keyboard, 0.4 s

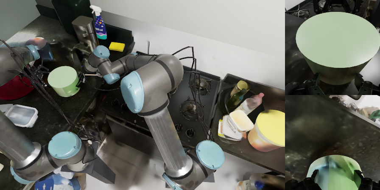R -398 836 641, -64 77 -2, 2 -1 -100, 71. L -563 834 636, 64 77 2, 3 0 -100, 71. Camera 1030, 0 84 54, 100 0 0

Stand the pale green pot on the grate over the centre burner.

R> d21 w4 x1 L> d21 w4 x1
